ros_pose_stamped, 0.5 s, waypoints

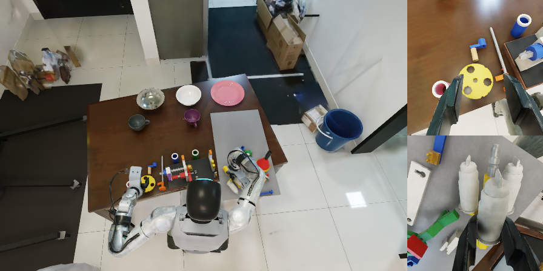R 270 -154 71, -12 -9 -99, -58 82 0, 28. L 205 298 150, 78 -5 -62, -6 -100 1, 49. Camera -181 -16 1235, 51 3 -86, 7 -100 0
right_pose: {position: {x: 0.2697, y: -0.1544, z: 0.0713}, orientation: {x: 0.302, y: -0.950, z: 0.023, w: 0.072}}
right_gripper: {position: 0.0276}
left_pose: {position: {x: 0.2052, y: 0.2982, z: 0.1495}, orientation: {x: 0.900, y: -0.024, z: 0.435, w: 0.015}}
left_gripper: {position: 0.0490}

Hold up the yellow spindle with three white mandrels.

right_pose: {position: {x: 0.2705, y: -0.1543, z: 0.0723}, orientation: {x: 0.302, y: -0.951, z: 0.024, w: 0.068}}
right_gripper: {position: 0.0156}
left_pose: {position: {x: 0.2050, y: 0.2982, z: 0.1495}, orientation: {x: 0.900, y: -0.024, z: 0.435, w: 0.015}}
left_gripper: {position: 0.0498}
